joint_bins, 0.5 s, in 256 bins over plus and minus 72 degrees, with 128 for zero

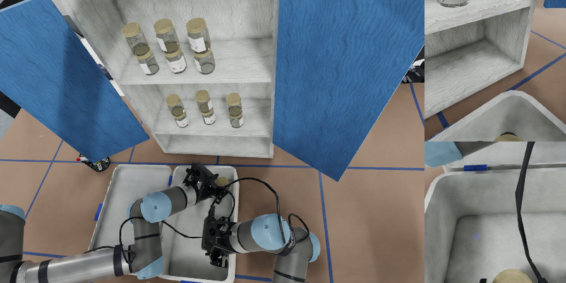R joints 18 -68 95 -35 107 -3, 278 -26 80, -1 62 -79, 100 0 -1, 58. L joints -21 -133 -75 -143 -76 -36, 493 -46 79, 54 -46 -70, -64 -77 0, 58. Camera 149 -198 923, 51 20 -84, 10 -98 -18

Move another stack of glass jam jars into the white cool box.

131 125 146 113 129 129 171 124 131 106 149 125 127 209
